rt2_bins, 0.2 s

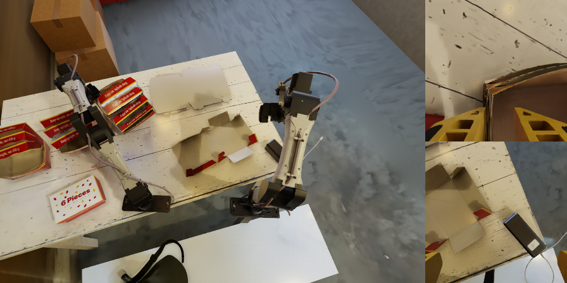R 270 -277 305, 45 -1 -89, -1 -100 0, 94. L 465 535 109, 39 8 -92, 69 -69 23, 20. Camera -195 -41 989, 46 0 -89, 3 -100 2

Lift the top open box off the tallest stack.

0 128 128 128 128 128 128 0 128 128 128 128 128 128 201
